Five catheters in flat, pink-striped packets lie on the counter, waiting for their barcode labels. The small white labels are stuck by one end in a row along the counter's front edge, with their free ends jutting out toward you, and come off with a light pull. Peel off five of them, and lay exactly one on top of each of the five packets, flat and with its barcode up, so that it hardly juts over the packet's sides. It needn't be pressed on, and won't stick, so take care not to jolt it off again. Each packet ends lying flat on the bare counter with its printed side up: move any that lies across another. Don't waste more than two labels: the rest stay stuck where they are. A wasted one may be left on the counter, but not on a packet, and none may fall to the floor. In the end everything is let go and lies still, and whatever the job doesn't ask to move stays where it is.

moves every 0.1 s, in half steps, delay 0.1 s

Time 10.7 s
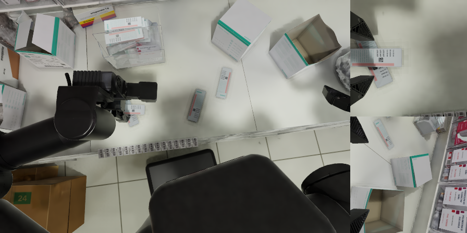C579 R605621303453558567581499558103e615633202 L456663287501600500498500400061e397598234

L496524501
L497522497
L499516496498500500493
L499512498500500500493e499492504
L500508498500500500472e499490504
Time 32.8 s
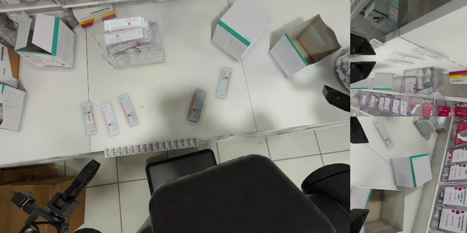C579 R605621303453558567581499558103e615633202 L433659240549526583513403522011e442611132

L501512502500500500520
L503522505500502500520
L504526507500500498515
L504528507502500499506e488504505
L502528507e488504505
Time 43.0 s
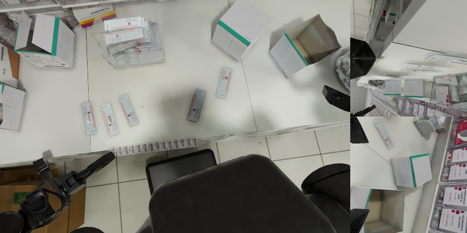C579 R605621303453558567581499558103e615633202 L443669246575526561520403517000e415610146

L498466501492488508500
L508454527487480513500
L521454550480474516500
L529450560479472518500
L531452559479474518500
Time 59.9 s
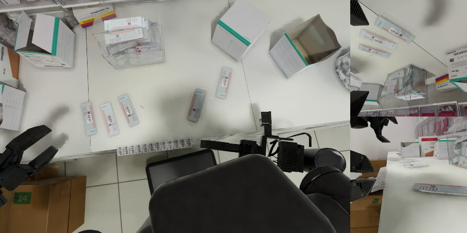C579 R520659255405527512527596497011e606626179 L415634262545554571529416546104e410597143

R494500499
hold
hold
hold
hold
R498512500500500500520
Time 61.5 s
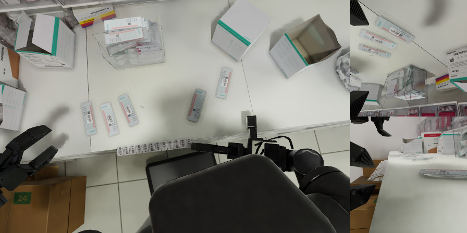C579 R514669254404526511526597497030e608626182 L415634262545554571529416546104e410597143

R493500502502500500469e511494505
R500500502500502500469e514492503
R499500496500500500478
R499498496
hold
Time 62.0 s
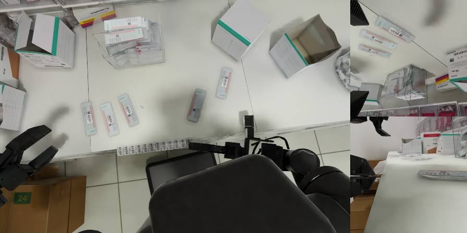C579 R512669255404526512526597497000e609627182 L415634262545554571529416546104e410597143

hold
hold
R500482502499506496500
R501464502497512489500
R508446535494522482500
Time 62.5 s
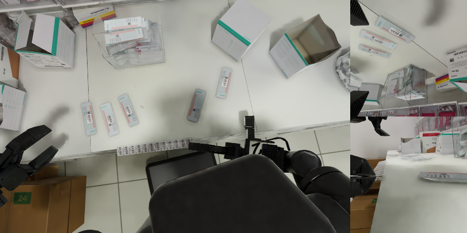C579 R511667254405528514528596495000e609625181 L415634262545554571529416546104e410597143

R515440567493528478500e514480491
R517434584495530476500e520492509
R516434580494526476500
R506454545497514487500
R497478514
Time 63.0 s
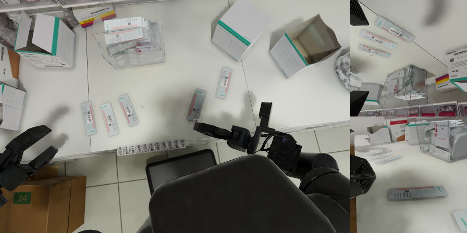C579 R515653271418548532543588481000e610623180 L415634262545554571529416546104e410597143

hold
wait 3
R503508521499504498500e504510517
R510526570498510493500e516532560
R517538607497514489500e526544595
R516530594498512489500e523534586
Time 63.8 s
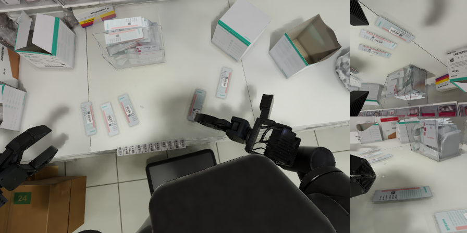C579 R516654278421550535545586478000e612626185 L415634262545554571529416546104e410597143

R506510545501504494500e510516544
R500500510
hold
hold
hold
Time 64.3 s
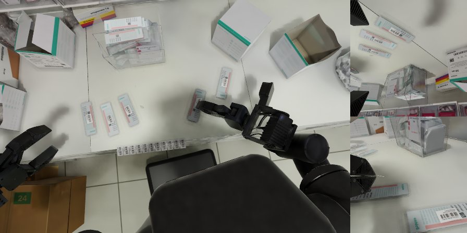C579 R518658290426554539548584475000e614630196 L415634262545554571529416546104e410597143

R500514498
R500524498
R499532498
R499532498
R499520498
R500510500
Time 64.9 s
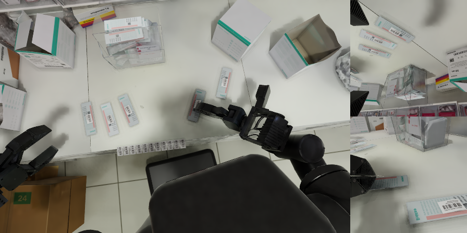C579 R518664289426554539549584475000e614631195 L415634262545554571529416546104e410597143

R500506500
R500506500500502500514
R498502500500502500511
R498500500500502500509
hold
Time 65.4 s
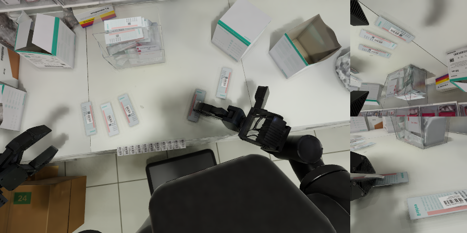C579 R518665289426555539548584475009e613631194 L415634262545554571529416546104e410597143

hold
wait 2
R512500495
R521500489
R526500488
R528486486
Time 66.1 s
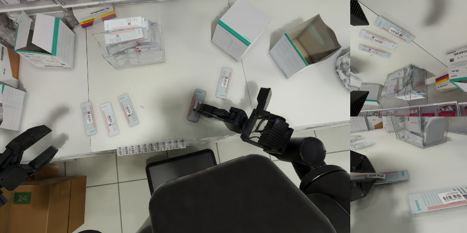C579 R521665288426555540548584474010e614628192 L415634262545554571529416546104e410597143

R530472485
R552458498500498500524
R573450512500498500524
R589450524503500497540
R589450522501502496540
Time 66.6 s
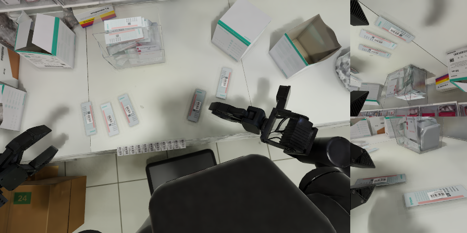C579 R532655287425554538547584474033e622620190 L415634262545554571529416546104e410597143

R589450522501502496540
R587452521501502496540
R589452522501502496537
R589450522501502496526
R589448522501502496513
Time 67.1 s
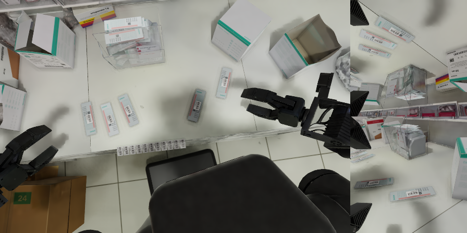C579 R550643291425554538547584474089e629610191 L415634262545554571529416546104e410597143

R587448521
R556470516
R522492510
hold
hold
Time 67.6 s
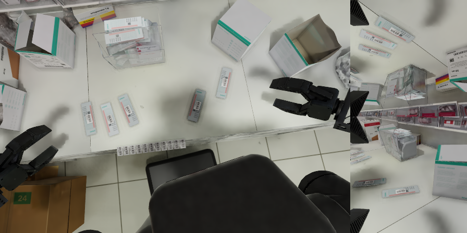C579 R566634294426555539548583474103e633603193 L415634262545554571529416546104e410597143

hold
hold
hold
hold
hold
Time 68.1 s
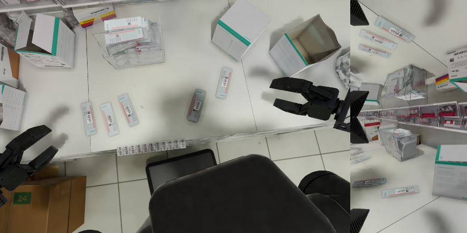C579 R566634294426555539548583474103e633603193 L415634262545554571529416546104e410597143

hold
hold
hold
hold
hold
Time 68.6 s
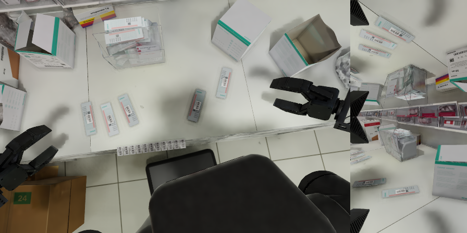C579 R566634294426555539548583474103e633603193 L415634262545554571529416546104e410597143

done
